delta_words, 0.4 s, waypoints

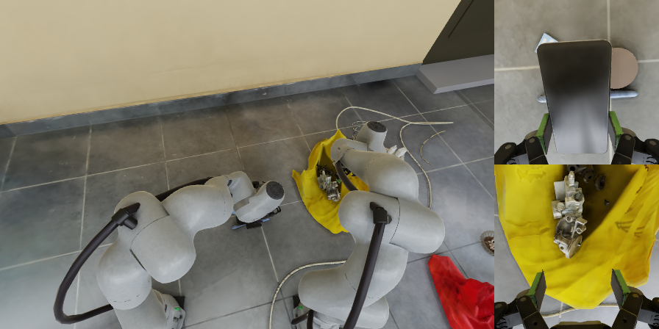R 481 1048 661, 0 100 0, 90 0 43, 82. L 53 1127 499, -19 97 16, 96 15 22, 70. Camera 1224, 2 82 57, 100 -3 0

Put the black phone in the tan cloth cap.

R right 0 tipaway 0 open 1 L left 1 up 26 near 13 tipnear 2 close 40
